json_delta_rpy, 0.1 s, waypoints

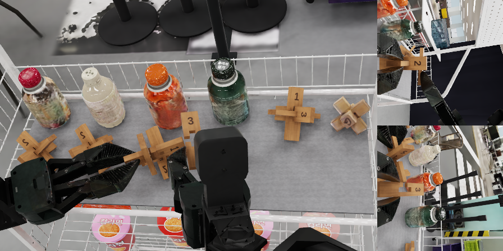R 518 -46 150, 83 35 -43, 29 -93 -21, 24. L 511 55 135, 42 -91 -4, -90 -41 -13, 8. Camera 151 -202 733, 56 24 -79, 14 -97 -19

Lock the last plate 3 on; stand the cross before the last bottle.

{"right": {"position": {"x": -14.0, "y": 20.4, "z": 29.8}, "rotation": {"roll": 5.5, "pitch": -3.3, "yaw": 3.8}, "grip": 0.00}, "left": {"position": {"x": 0.2, "y": -0.1, "z": 0.3}, "rotation": {"roll": -0.5, "pitch": 0.6, "yaw": 0.0}, "grip": 0.00}}
